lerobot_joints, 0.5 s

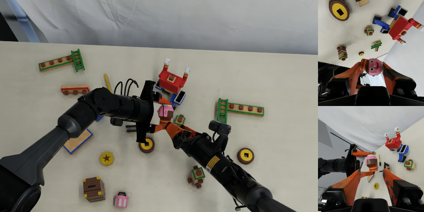R joints 17 88 -26 -26 -46 72, 321 -76 206, 71 67 -23, 25 -54 -80, 63. L joints -32 107 -82 -52 44 -73, 362 -40 199, 21 -71 -67, 91 -10 40, 57. Camera -17 -42 989, 46 2 -89, 4 -100 0
{"right_j1.pos": 17.4, "right_j2.pos": 88.4, "right_j3.pos": -26.4, "right_j4.pos": -26.0, "right_j5.pos": -45.7, "right_j6.pos": 72.4, "right_grip.pos": 63, "left_j1.pos": -31.7, "left_j2.pos": 107.1, "left_j3.pos": -81.9, "left_j4.pos": -51.8, "left_j5.pos": 44.1, "left_j6.pos": -72.8, "left_grip.pos": 57}

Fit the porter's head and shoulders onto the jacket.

{"right_j1.pos": 18.2, "right_j2.pos": 89.3, "right_j3.pos": -27.1, "right_j4.pos": -24.3, "right_j5.pos": -47.1, "right_j6.pos": 71.4, "right_grip.pos": 64, "left_j1.pos": -32.1, "left_j2.pos": 106.5, "left_j3.pos": -81.8, "left_j4.pos": -51.6, "left_j5.pos": 45.5, "left_j6.pos": -73.3, "left_grip.pos": 16}
